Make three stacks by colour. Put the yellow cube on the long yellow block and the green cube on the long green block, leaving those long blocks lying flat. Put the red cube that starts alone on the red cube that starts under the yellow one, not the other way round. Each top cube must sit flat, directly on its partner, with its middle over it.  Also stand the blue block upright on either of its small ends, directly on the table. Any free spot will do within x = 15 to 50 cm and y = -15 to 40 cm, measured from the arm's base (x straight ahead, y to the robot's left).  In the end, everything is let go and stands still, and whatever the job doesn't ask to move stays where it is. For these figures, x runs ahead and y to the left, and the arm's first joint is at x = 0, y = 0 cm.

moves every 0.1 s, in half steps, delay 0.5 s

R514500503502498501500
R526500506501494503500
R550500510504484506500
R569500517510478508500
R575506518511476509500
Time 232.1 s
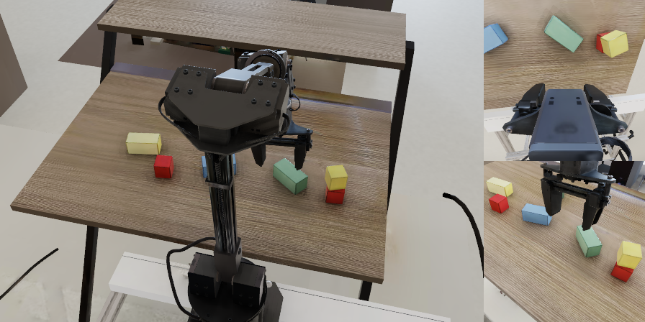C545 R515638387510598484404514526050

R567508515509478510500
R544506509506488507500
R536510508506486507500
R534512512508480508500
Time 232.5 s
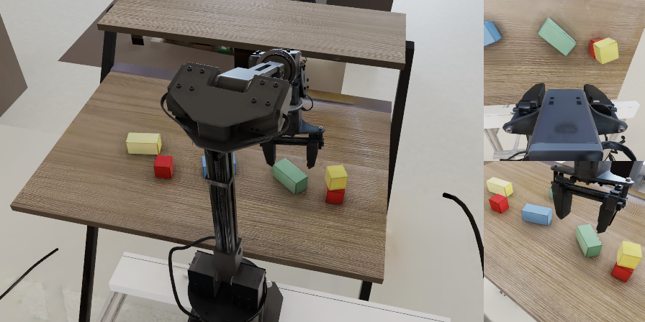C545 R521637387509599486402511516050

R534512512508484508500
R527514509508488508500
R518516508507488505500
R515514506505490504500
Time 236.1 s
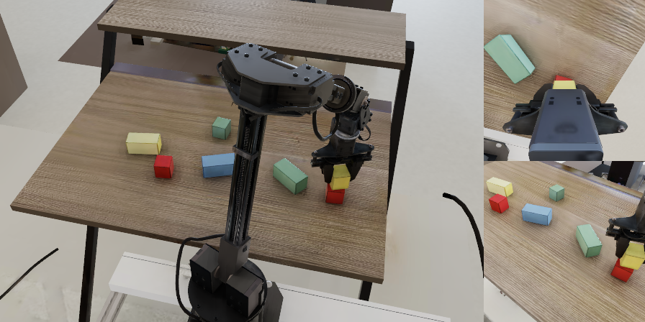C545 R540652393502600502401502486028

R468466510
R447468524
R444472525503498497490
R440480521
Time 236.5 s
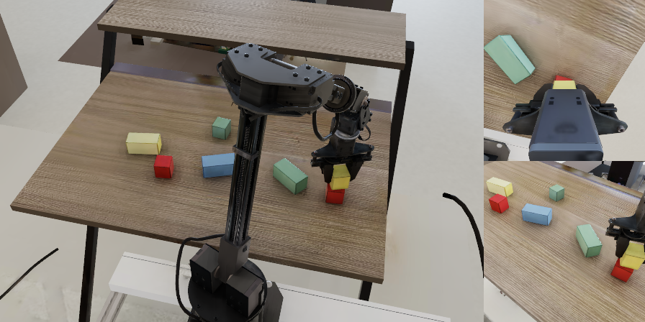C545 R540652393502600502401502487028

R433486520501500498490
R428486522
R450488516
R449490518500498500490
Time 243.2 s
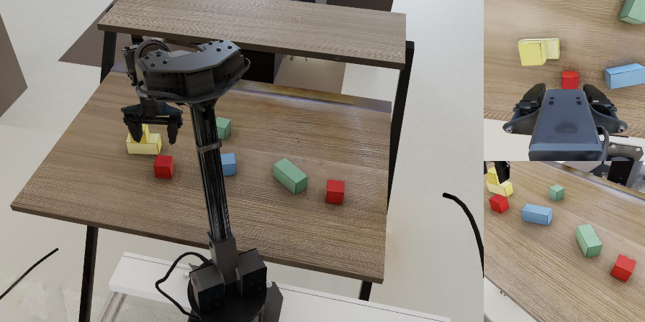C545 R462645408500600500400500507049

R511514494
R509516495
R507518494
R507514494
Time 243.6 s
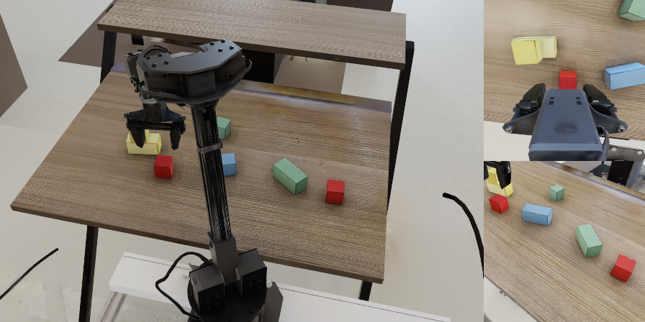C545 R463647408499600502400499507049

R507512494
R506506496
R509506495
R507506494
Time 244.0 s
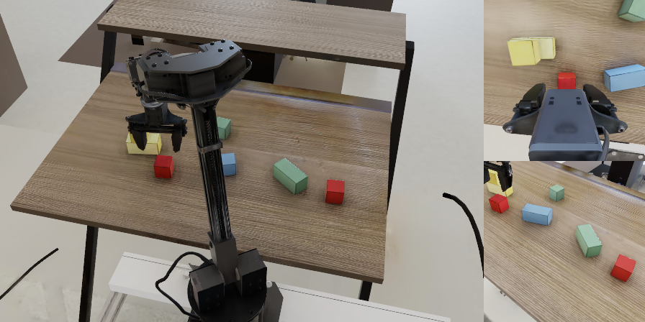C545 R463648408500600503400499507049

R507506494
R505504498
R503502499
hold
hold
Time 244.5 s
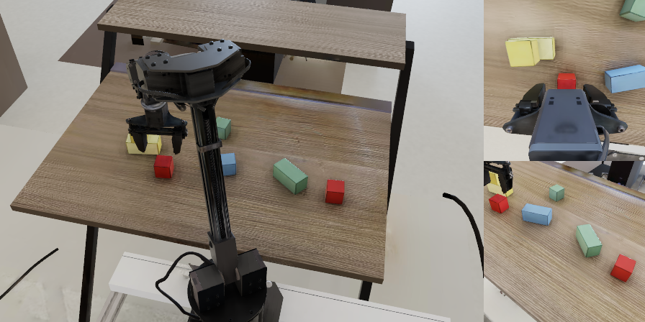C545 R463649407500600503400500507049

hold
R500516496497498501500
R500530489495498502500
R498538488
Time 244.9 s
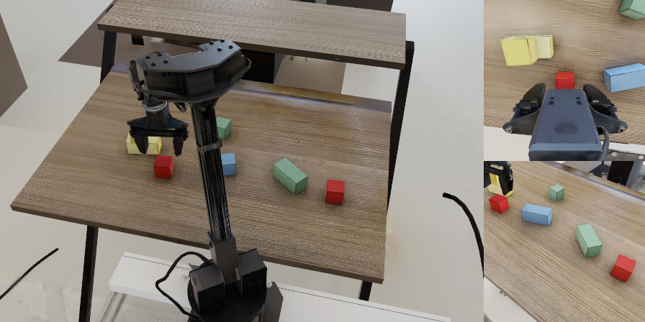C545 R464650407500600502400500507049

R498538495
R497532497
R497526497
R496518498498498504492
R496512498498498504492
R496506498499498502473
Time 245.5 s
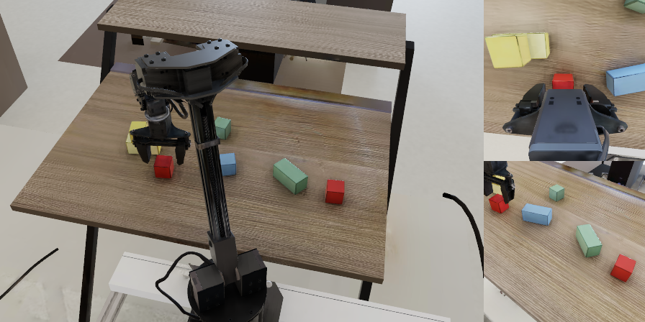C545 R465655406501600501400501507049

R496502498499498502477
R496500498499500502487
R496500498499498502491
R498500499499498502491
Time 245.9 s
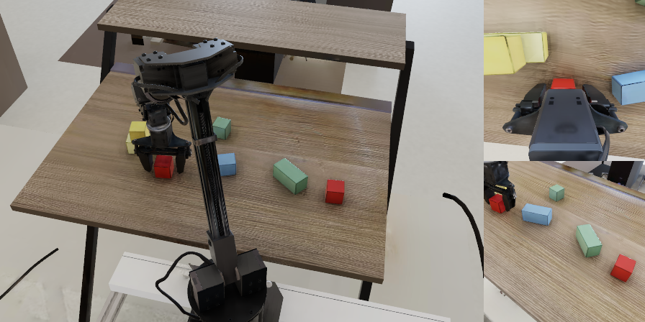C545 R464660406500600500400500506045

R496500498499500502491
R496484498
R498466499
R523444497
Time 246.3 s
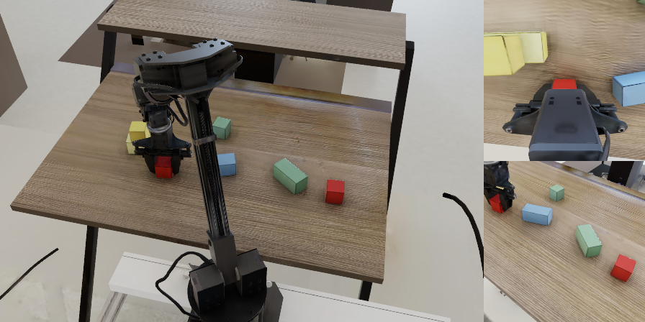C545 R465661406500600500400500506029

R545426495
R565438494506502502490
R573460491
R574470487502506501490
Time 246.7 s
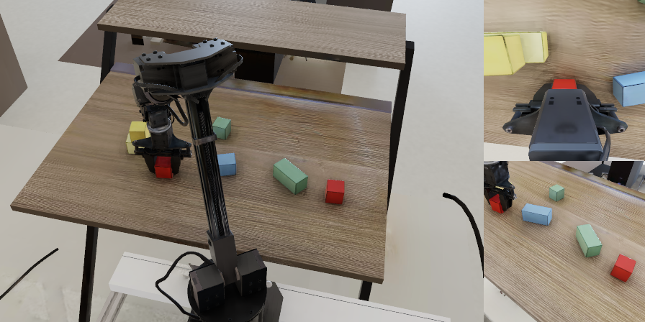C545 R465660405500600499400500506029

R551476491
R554480490
R564482487
R577482486
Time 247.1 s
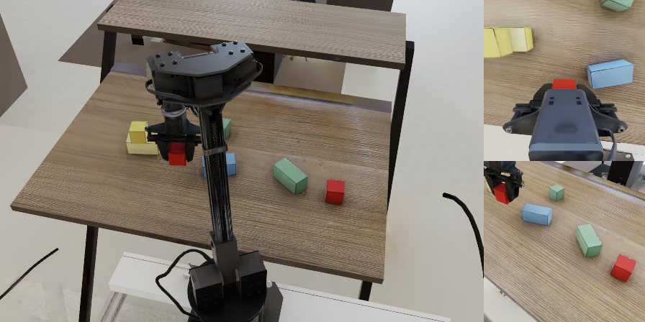C545 R473651404500600500400500505029

R554486490
R554488490500506500490
R564490485
R578490484500506500490
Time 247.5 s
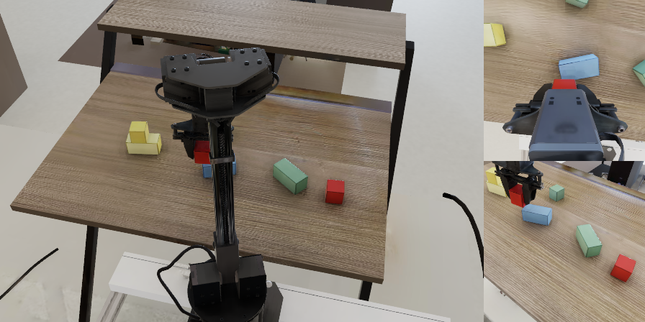C545 R485648402500600500400500506029

R555490488502506501490
R555492488502506501490
R564494485
R576496484500506500490
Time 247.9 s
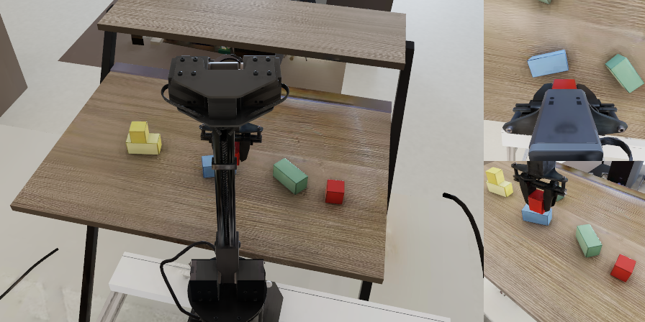C545 R497646400500600500400500506029

R555494488500508500490
R554498490500506500490
R564500487500504500490
R569502485500506500490
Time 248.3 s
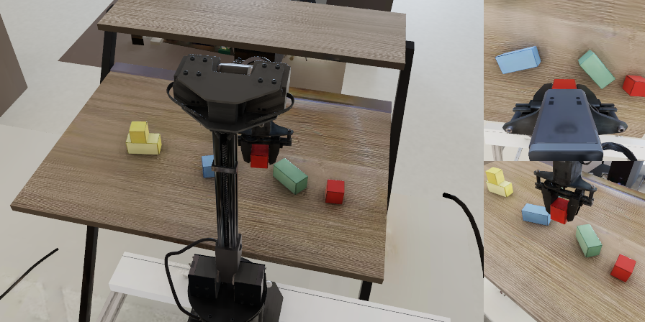C545 R509646397500600500400500507029

R567502489501506498490
R561502493
R554502494503504499490
R533500498
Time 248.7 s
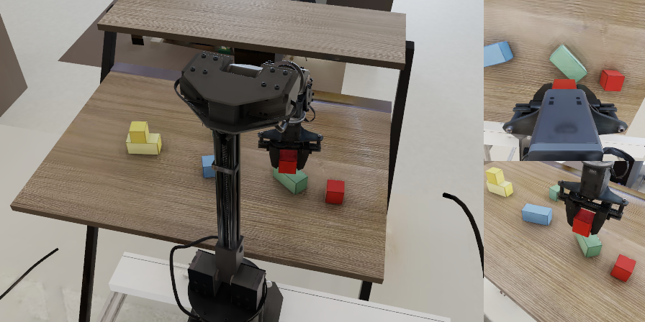C545 R520646394500600499400500509029

R528502501
R527502502503502499490
R527504502
R523502503
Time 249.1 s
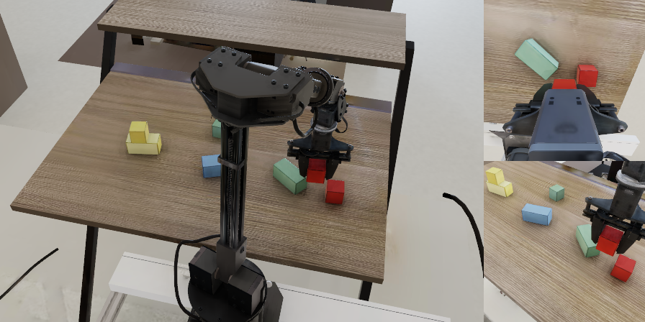C545 R531648391500600498401500512029

R520502504
R515504506
R510508506
R506510507
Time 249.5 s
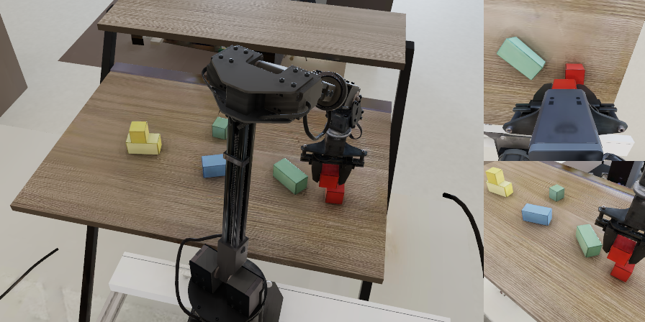C545 R536649389499600497401500513029

R505506504
R503502503
R503496503
R505496504
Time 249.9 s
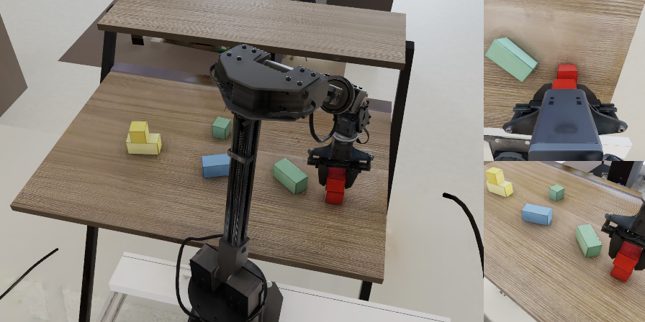C545 R538651389499600498401500514029

R505496504
R504496502
hold
hold
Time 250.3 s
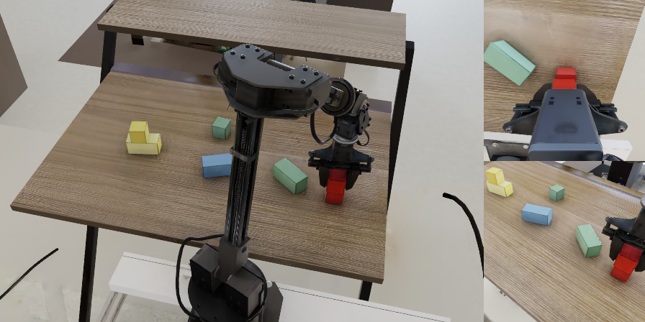C545 R539652390500600498401500514029

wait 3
R499500502500500500507
R499500502
R502500501500500500522
R502500501500500500521
R500484500500500500514
R500470500
R487450510
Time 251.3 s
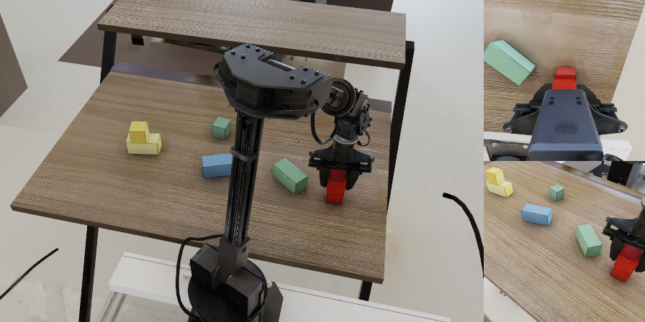C545 R539652390500600498401500514029

R476430521501502498500
R459444537503504499500
R443466548503502499500
R436480550500502500500
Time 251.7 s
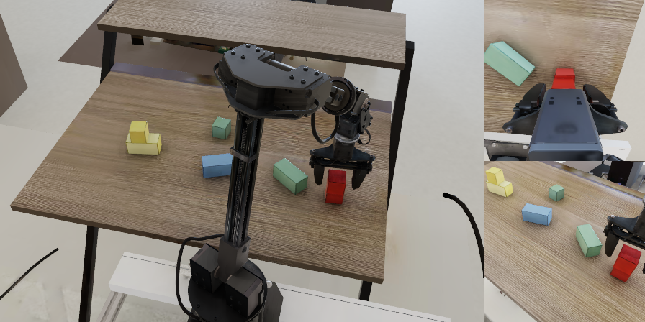C545 R539651390500600498401500514049

R434486551
R432494550498502499500
R432498550
R432508550497500501500
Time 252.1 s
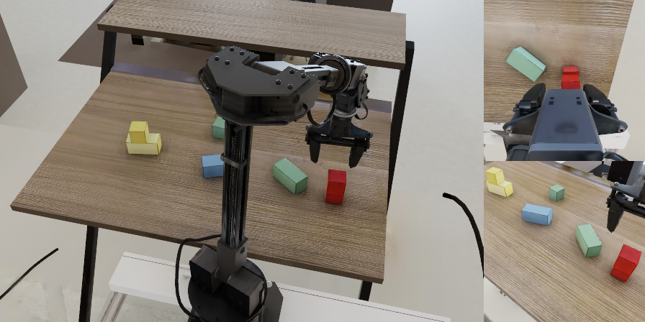C545 R535641394500600499402500518049

R433510548497502501500
R433512546497504501500
R432514545496504500500
R432516545496504500500
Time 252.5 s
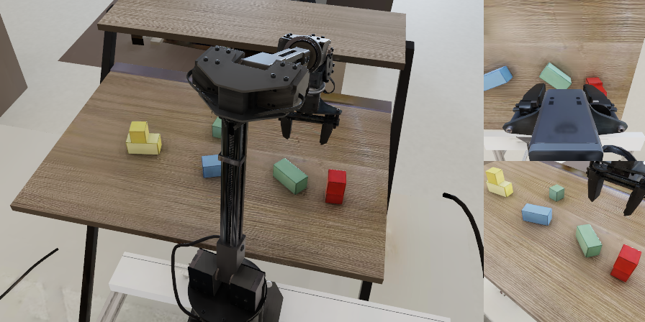C545 R524638404500600501402500522049

R434518544496504500500
R434520544497504501500
R434522544497506501500
R445520534496504500500
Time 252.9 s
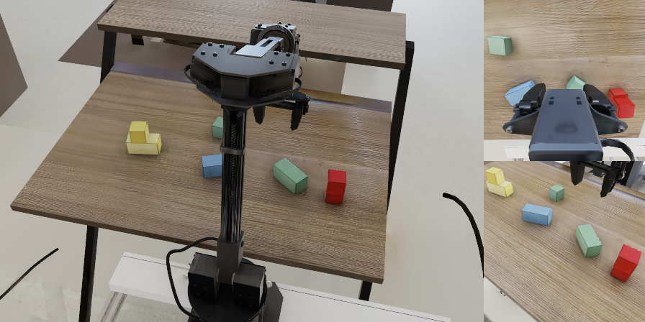C545 R513639414500600502404500526049

R451522525496504500500
R456522523496508498500
R459520522498506499500
R472514510
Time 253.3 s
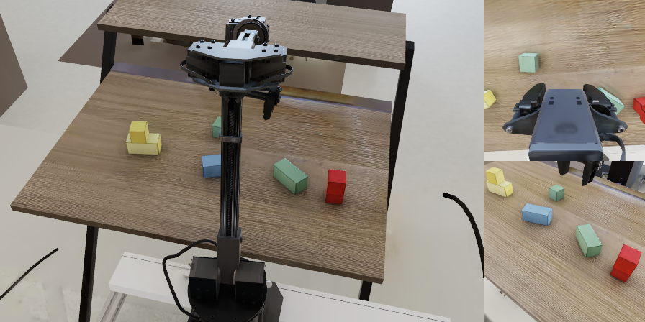C545 R502641424500600502405499531049

R480514507
R481516509498504499500
R479518509
R480516507
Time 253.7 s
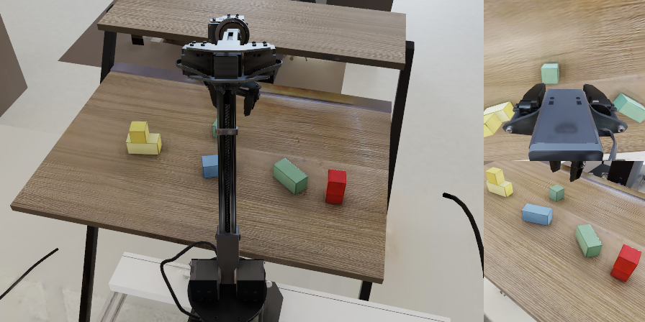C545 R494644430499600502407499536049

R485512505
R488514502
R492518499
R492520499
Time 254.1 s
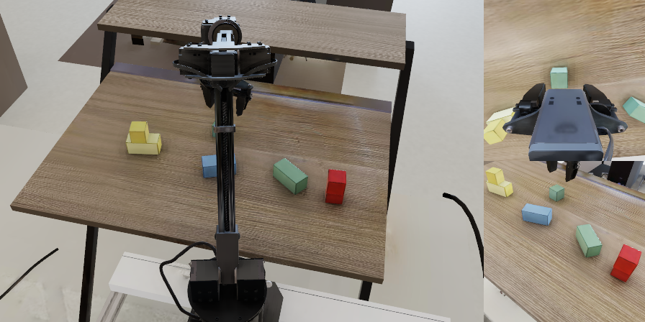C545 R491646432499600502407499538049

R492514499
R493510497
R493508497
R493506497
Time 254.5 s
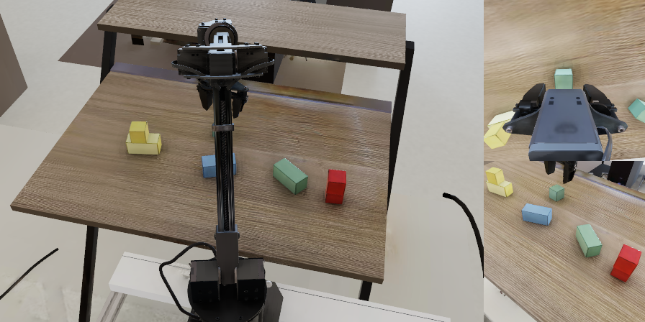C545 R490648433499600501407499538049

R493506497
R495506496
hold
hold
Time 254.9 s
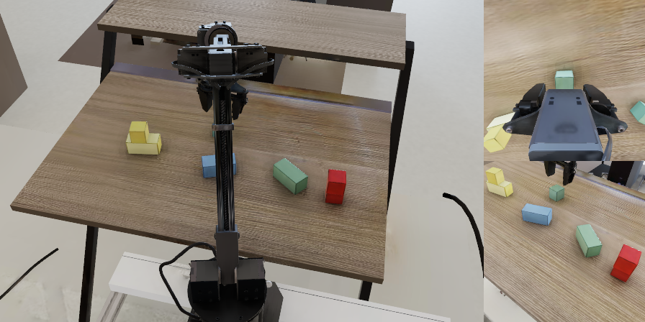C545 R490650433499600501407499538049

hold
hold
R506516496498502499500
R513530495496500498500
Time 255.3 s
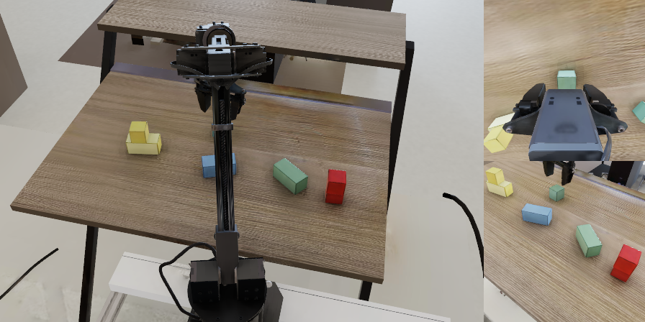C545 R489650434499600501407499538049

R510540491
R509544493
R507536494
R507530494
R506520496499500497492
R506514496498500499492
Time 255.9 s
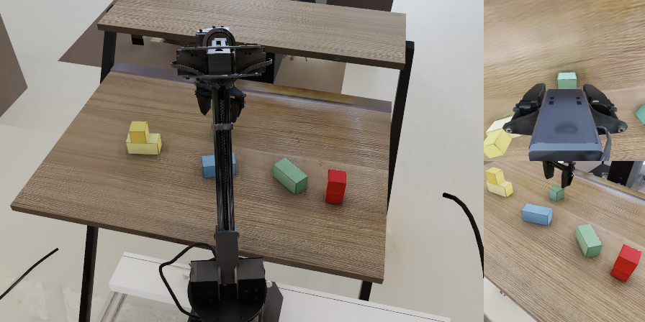C545 R489653434499600501408499538049

R506508496498498499473
R506506496498498499477
R503504497498500499487
R503502497498500499492
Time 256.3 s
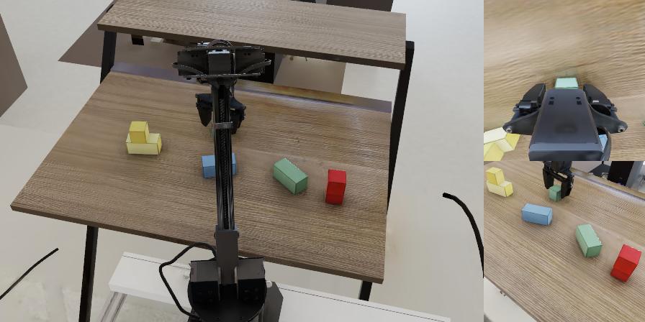C545 R489659433499600501408499538048

R506502496498500499492
R506502496498498499492
R505488498
R503474497
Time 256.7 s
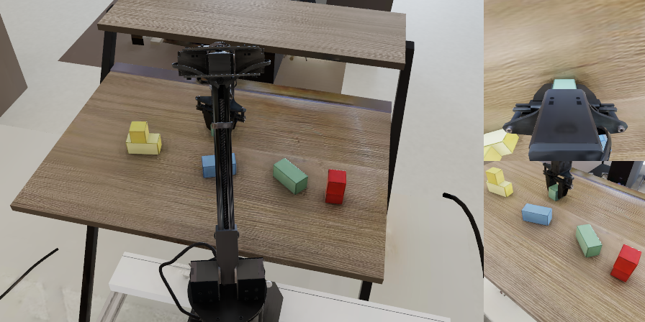C545 R489660433499600500408499538028

R520460482501504498490
R538450466501508498490
R553448455503516499490
R559458451503520499490
R557466452503518499490
R555470451503520499490
R557472452504524500490
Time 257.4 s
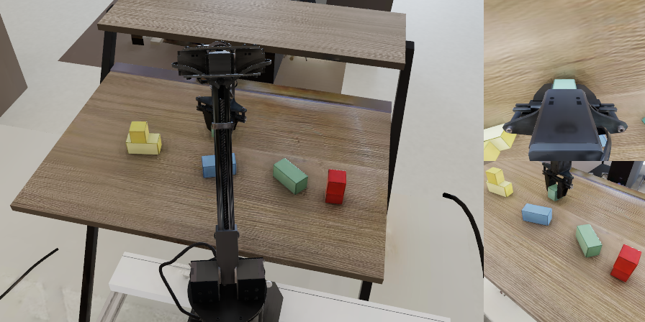C545 R490658430500600499408500539028

R554476453504524500490
R556476454504526500490
R554480453504528500490
R542484466503522499490
